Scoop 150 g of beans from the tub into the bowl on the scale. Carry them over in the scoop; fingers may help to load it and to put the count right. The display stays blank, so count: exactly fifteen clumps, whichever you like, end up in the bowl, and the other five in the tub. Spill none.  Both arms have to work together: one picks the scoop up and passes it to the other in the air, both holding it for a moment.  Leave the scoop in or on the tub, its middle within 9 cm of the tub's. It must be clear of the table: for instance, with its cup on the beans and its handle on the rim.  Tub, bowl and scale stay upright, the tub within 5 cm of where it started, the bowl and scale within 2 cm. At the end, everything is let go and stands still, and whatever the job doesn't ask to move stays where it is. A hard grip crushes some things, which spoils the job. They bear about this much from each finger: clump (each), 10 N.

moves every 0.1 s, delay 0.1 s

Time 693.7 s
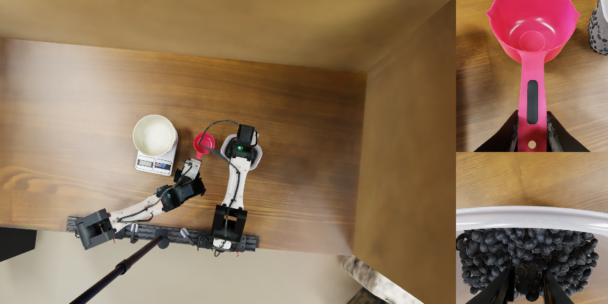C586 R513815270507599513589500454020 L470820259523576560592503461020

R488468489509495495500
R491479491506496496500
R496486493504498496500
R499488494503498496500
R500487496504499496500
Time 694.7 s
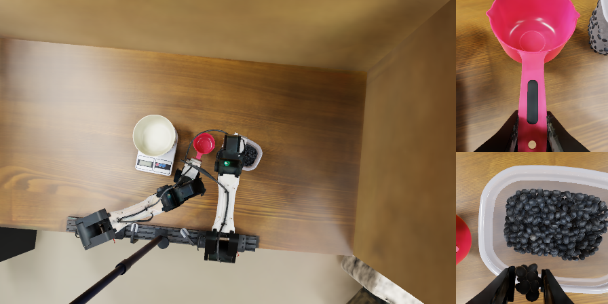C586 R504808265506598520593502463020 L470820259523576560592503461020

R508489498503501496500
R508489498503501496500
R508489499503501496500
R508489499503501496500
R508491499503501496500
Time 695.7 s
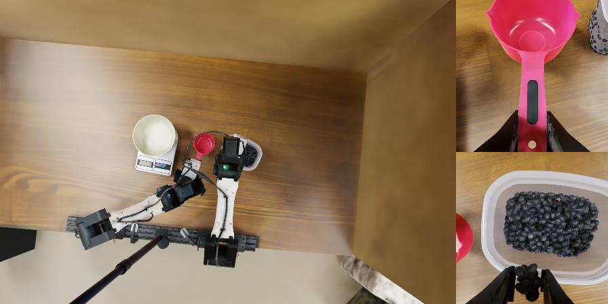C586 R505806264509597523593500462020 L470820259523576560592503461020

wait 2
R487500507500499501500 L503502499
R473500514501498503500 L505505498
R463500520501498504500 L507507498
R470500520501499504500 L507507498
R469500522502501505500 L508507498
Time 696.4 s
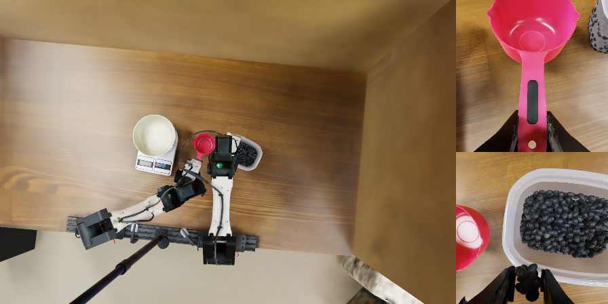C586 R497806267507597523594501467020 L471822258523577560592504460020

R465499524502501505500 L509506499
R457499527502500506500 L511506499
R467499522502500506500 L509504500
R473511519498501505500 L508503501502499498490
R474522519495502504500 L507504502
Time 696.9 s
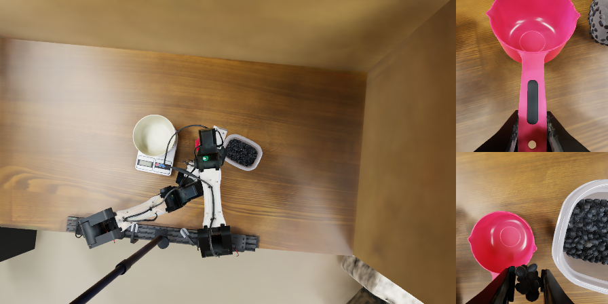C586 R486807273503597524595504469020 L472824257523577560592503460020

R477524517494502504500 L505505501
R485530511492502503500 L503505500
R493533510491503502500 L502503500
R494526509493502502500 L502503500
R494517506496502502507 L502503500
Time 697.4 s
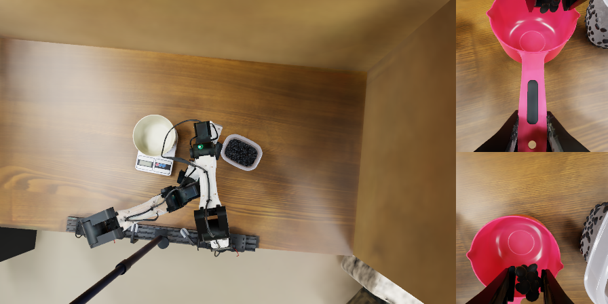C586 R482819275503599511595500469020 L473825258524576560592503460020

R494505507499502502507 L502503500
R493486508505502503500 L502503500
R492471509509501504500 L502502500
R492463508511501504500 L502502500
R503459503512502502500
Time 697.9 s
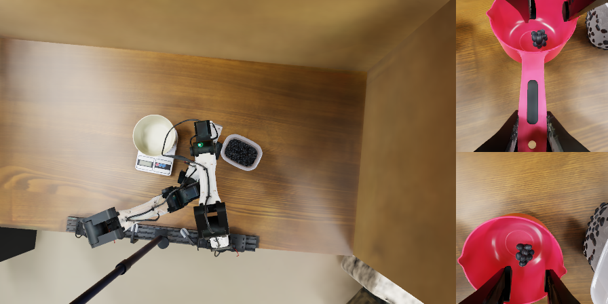C586 R482815276503599516595502469026 L474825258523575562592503461020

R514463496510503499500
R516475493507503498500
R527487489503504495500
R536496486500505493500
R540499485499505492500
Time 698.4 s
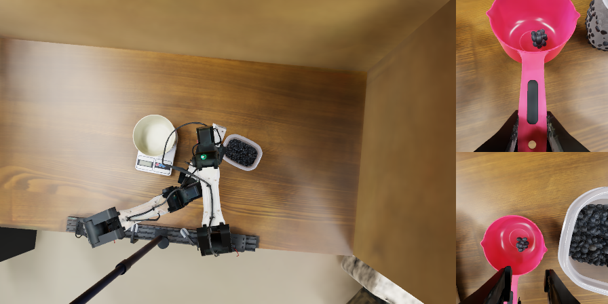C586 R488805273506597525594503465026 L474825258523575562592503462020

R541497485500505492500
R540496485500504491500
R538496486500504491500
R527497492500502493500
R523497493500502494500
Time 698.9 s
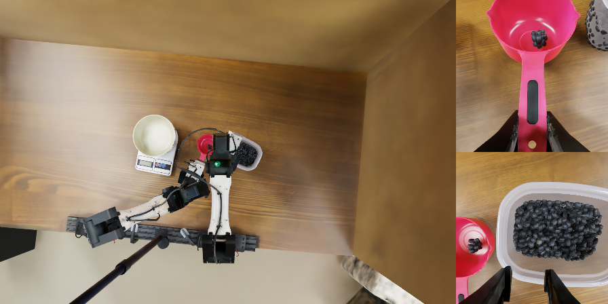C586 R503805267517596524591494459026 L474825258523575562592503462020

R520498494500502495500
R521498494501502496500
R518498495501502496500
R515498495500501497500
R512498496500501497500
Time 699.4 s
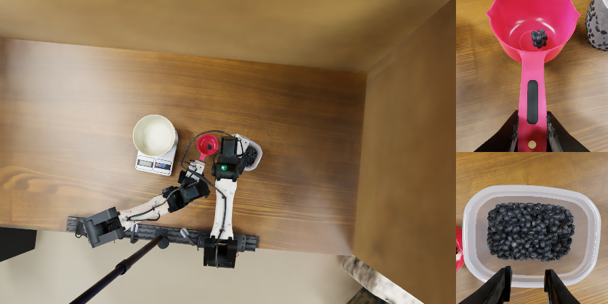C586 R510804265522595524590490457026 L474825258523575562592503462020

R511498497
R511498497500501498500
R511499497500502498500
R510499498
R506499499
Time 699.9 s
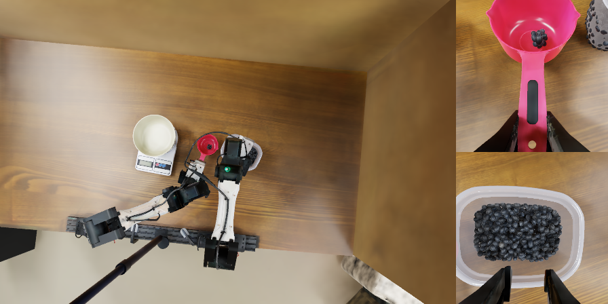C586 R514804263525594523589487456026 L474825258523575562592503462020

R504499500
R503499500
R503499500
R503499500
R502499500
hold
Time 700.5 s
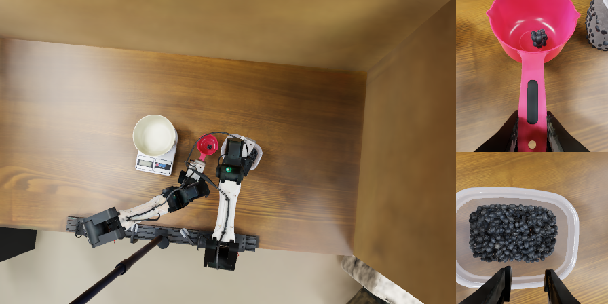C586 R515804263525594523588487455026 L474825258523575562592503462020

hold
hold
R496506507502500506489
R491512513503500513489
R486519516502500519494
R481525518501499523500
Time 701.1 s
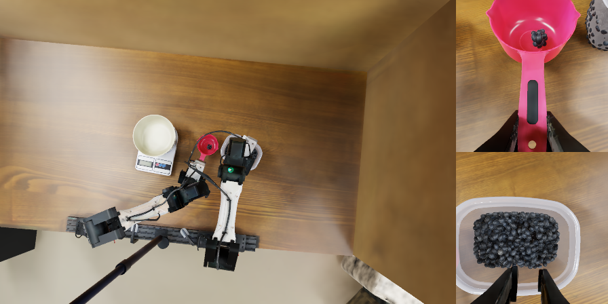C586 R515805266520594527588495453015 L474825258523575562592503462020

R479530520500499525500
R477531522499499525500
R480532519496499520500
R483528518495499514500
R487522516496499509500
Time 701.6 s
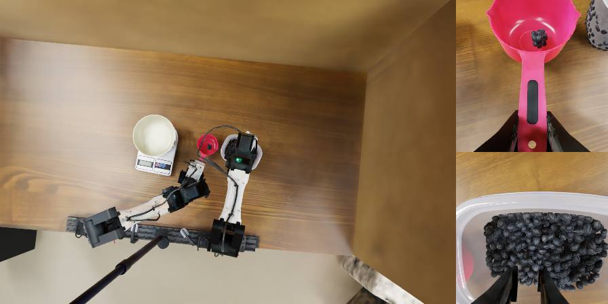C586 R510818270498598521588512454015 L474825258523575562592503462020

R491512514499500506500
R493505512500500505500
R493500511501500504500
R494500511501500503500
R494501509500500503500
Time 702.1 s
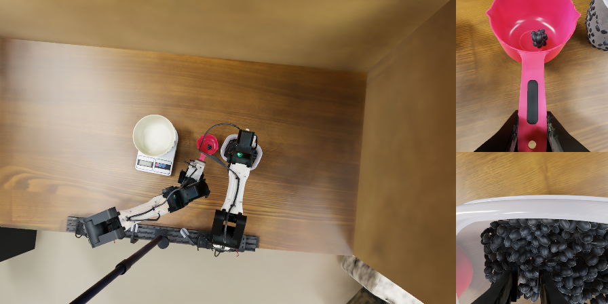C586 R509820271495598520588514454015 L474825258523575562592503462020

R494501509500500503500
R495501506500500503500
R496506504498500503500
R496510503497500502500
R497510501
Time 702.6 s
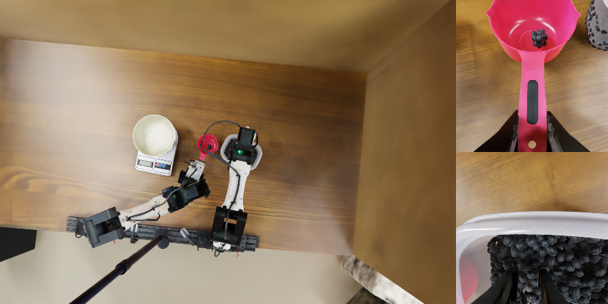C586 R509822274492598519587516453015 L474825258523575562592503461020

R497509500
R497507501498499500500
R497509502497499500500
R498509501
R498509499
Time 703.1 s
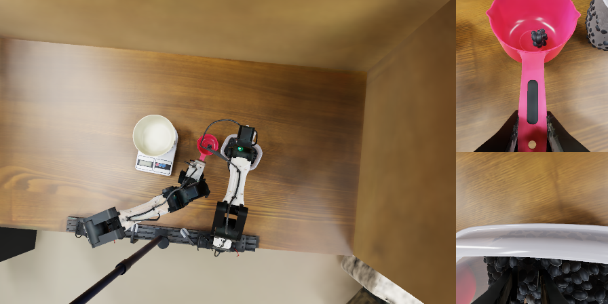C586 R508824275491598518587516453015 L474825258523575562592503461020

R498509497497499500500
R499510497497499500511
R498510497497499500511
R498510497497499500506
R497507498
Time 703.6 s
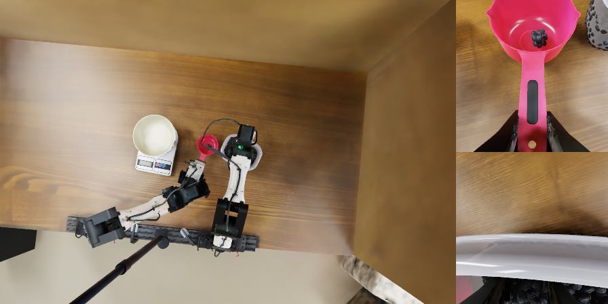C586 R509826275492598515587515453025 L474825258523575562592503461020

R497505499
R497505499
R497504499
R497504499
R497503499499499500494
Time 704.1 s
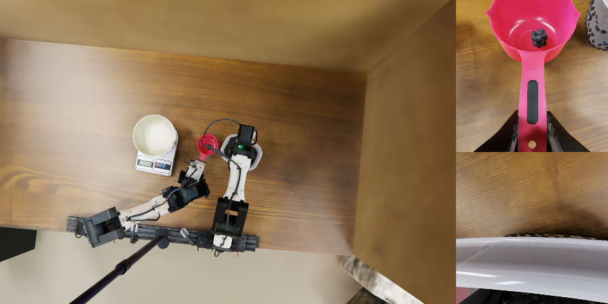C586 R509826275492599515587515453026 L474825258523575562592503461020

R497503499499499500494
R498502499
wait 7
R501496500501500500500
R501492501502500500500
R503481500505501499500
R504471499508501498500
R505452493513502497500
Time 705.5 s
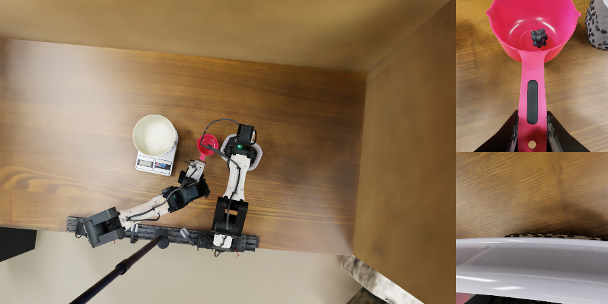C586 R508826275492598515587515453021 L474825258523575562592503461020

R505437487517502496500
R501447484515501497500
R497465483510500498500
R495485482504500499500
R495492484502499500500
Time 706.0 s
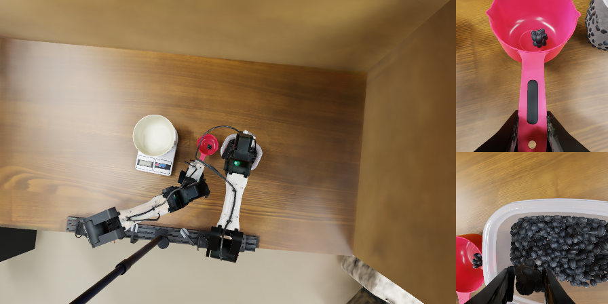C586 R507810270495595531588519456021 L474825258523575562592503461020

R496490487503500500500
R496487490504499499500
R495487490504499499500
R496488490504499499500
R496489489503499499500
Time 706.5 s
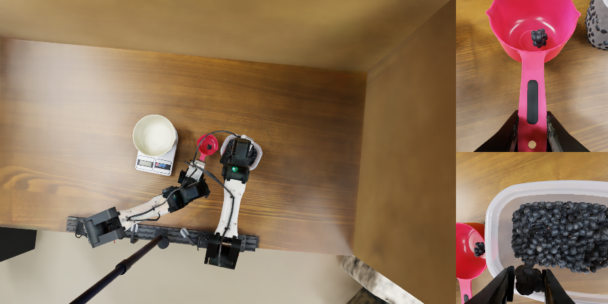C586 R505808267495594532588520458021 L474825258523575562592503461020

R498491491
R499492493
R500494494
R500495494
R500495494
R501495494
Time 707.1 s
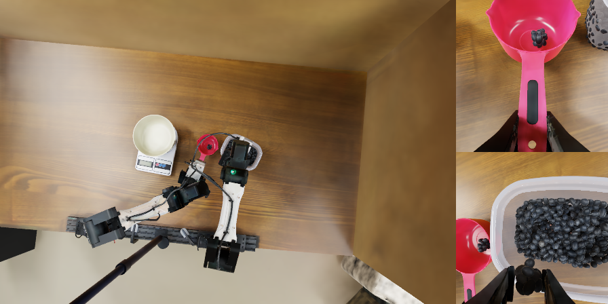C586 R504807266495594533589520458021 L474825258523575562592503461020

R501495496
R501497497
R501500498
hold
hold
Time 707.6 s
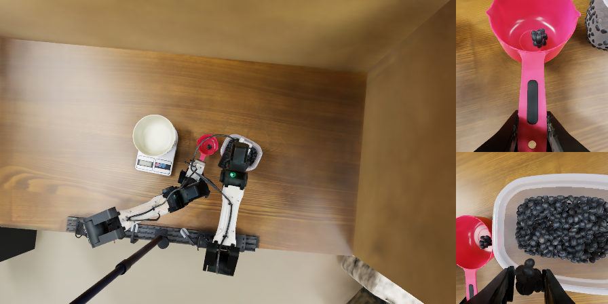C586 R504806265495594535589520459021 L474825258523575562592503461020

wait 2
R487500506499499501500
R473500513498498501500
R463499520497497501500
R475498521
R477498523499501500500
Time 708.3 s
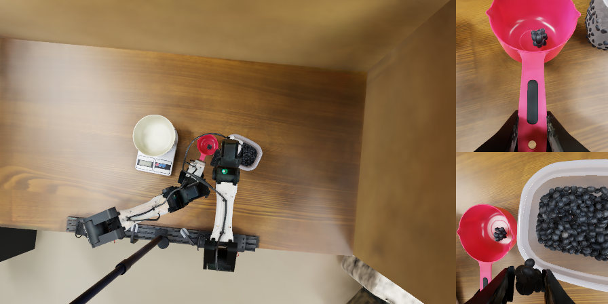C586 R494806267491595531591520464021 L474825258523575562592503461020

R473498524498501500500
R465498528498499500500
R476499522
R482511519496502499500
R484522519492503498500
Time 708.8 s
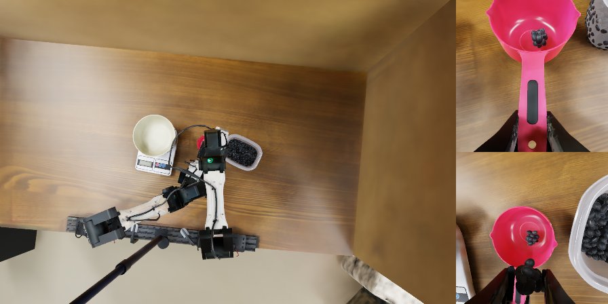C586 R483807273490596526592519466021 L474825258523575562592503461020

R486523517492502498500
R493529512492503498500
R501531510492503498500
R502525510494503498500
R502516510496503499506
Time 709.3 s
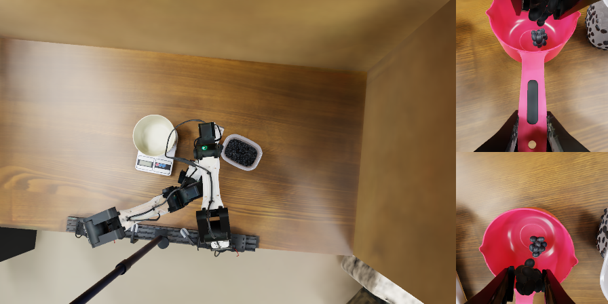C586 R480819274491599512592512464021 L474825258523575562592503461020

R502505511500503499506
R499482512507502500500
R498464510512501500500
R507453506518501499500
R516449499522501498500
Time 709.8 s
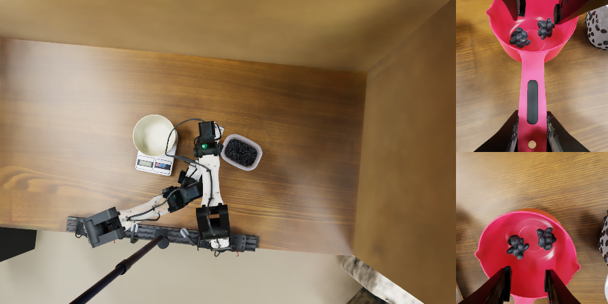C586 R480813276491598520592516465026 L474825258523575562592503461020

R528467489520501495500
R536486485515502493500
R538497485511502492500
R526500491507501494500
R522498493506500494500
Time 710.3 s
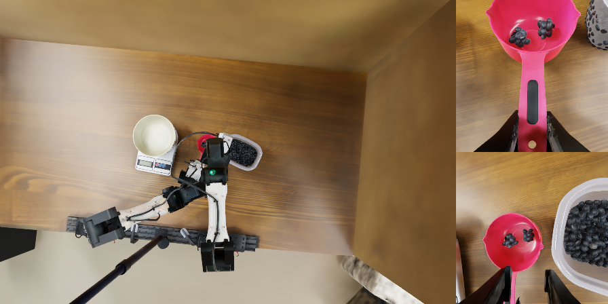C586 R490805270496591541592519467026 L474825258523575562592503461020

R520497495507500495500
R521497494507501495500
R518497496506501495500
R515498497505500496500
R514498498504500496500
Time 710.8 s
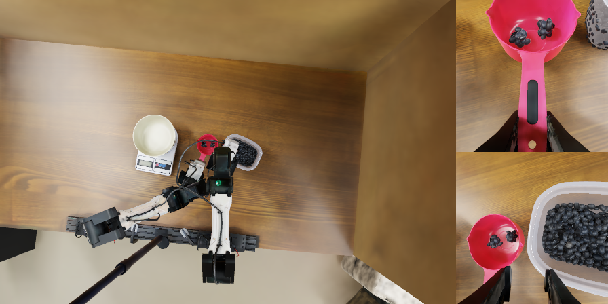C586 R495804267499588548593518468026 L474825258523575562592503461020

R513498498504501497500
R512498499504501497500
R512498499504501497500
R511498500503500497500
R508498501
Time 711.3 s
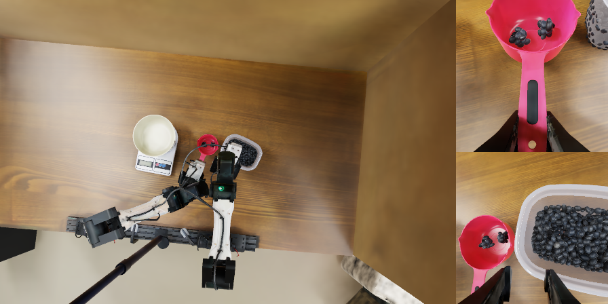C586 R499804265502586551593517468026 L474826258523575562592503461020

R506499502
R504499503
R504499503
R504499503
R504499503
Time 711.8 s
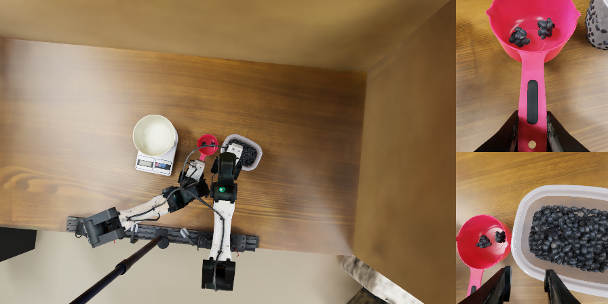C586 R499804265502585552594517469026 L474826258523575562592503461020

R504499502
R503500501
R502500501
hold
hold
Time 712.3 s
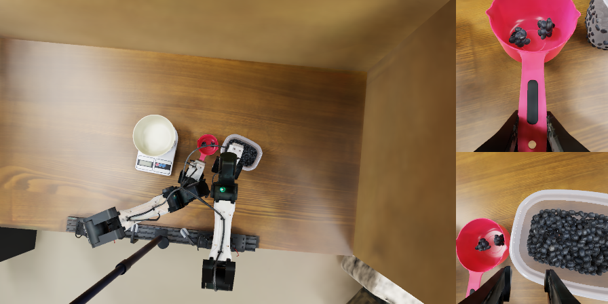C586 R500804265503585553594516469026 L474826258523575562592503461020

hold
R505503502497494497500
R510507504494487493500
R513509506491482490500
R512505510491478489500
R512501513493475488500
R513502513493474488500
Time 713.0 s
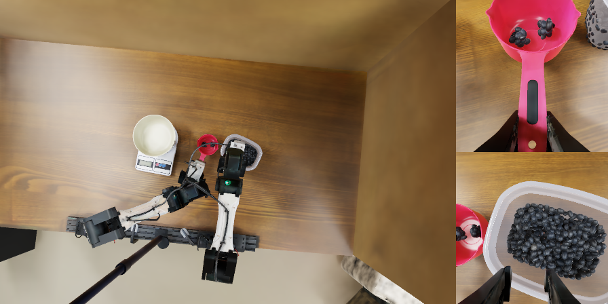C586 R507809265505590542599502485026 L474826258523575562592503461020

R513503512492474488500
R513504511492474488500
R513506512492475488500
R514508512491475488500
R511517512490482492500
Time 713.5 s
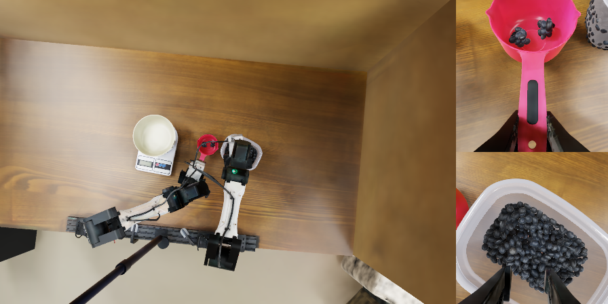C586 R513813267507594532598488516026 L474826258523575562592503461020

R507522512490488496500
R504524510491493499500
R502517508494496500500
R502507507497498500500
R501500507
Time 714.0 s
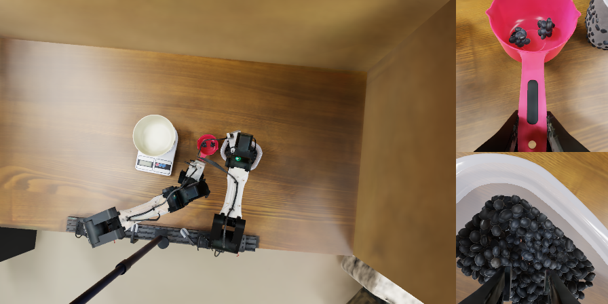C586 R515822268507597521595487527026 L474826258523575562592503461020

R501497507
R500498506
R500498506
R500498506
R500504505499500501500
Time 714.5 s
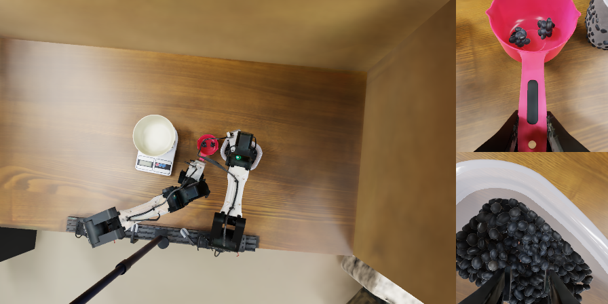C586 R515821269507597522595487528026 L474826258523575562592503461020

R500510504497500501500
R500512502497500501500
R499508502
R500506502499500501500
R500507503498500501500
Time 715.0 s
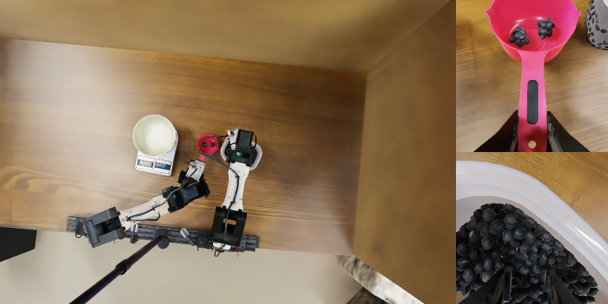C586 R516824270506598519595488528026 L474826258523575562592503461020

R500509503
R499511501497500501500
R499511500497500501500
R499508499
R499505499
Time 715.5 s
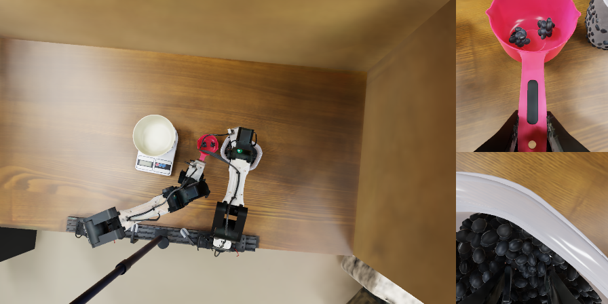C586 R516827271506598517595489528026 L474826258523575562592503461020

R499503499
R499503499
R499503499499500501493
R499503499499500501493
R499502499
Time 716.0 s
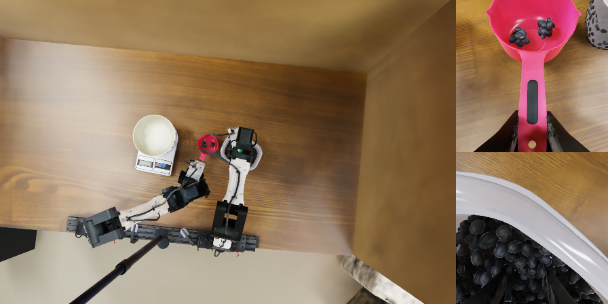C586 R516827271506599516595490528021 L474826258523575561592503461020

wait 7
R500496500501500500500
R500492501502500499500
R500481500505500499500
R499471499508500498500
R498453494514499497500
R496442488518499496500
R493450478516499497500
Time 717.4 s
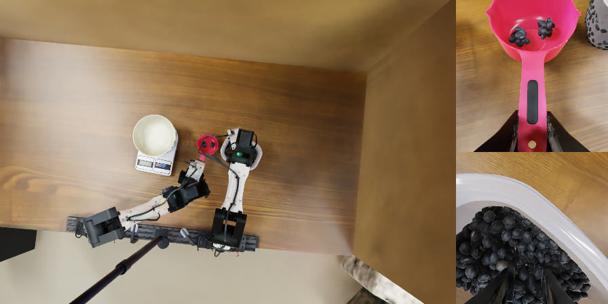C586 R516817269508597525595485527021 L474826258523575561592503461020

R491466473512499497500
R490482472507499498500
R493492481505499499500
R493493484504499499500
R492494484504498499500
